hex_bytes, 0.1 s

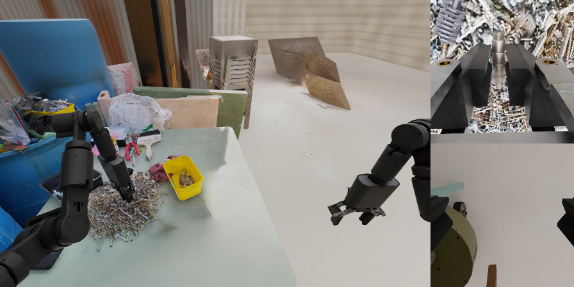R 432 561 346, 3 100 2, 100 -3 0, 78. L -343 592 471, 0 100 0, 87 0 -49, 12. Base. Camera 626, 0 58 82, 100 0 0

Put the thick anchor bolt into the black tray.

80080080080080080000080280B7A37F78017FCFFF800800800
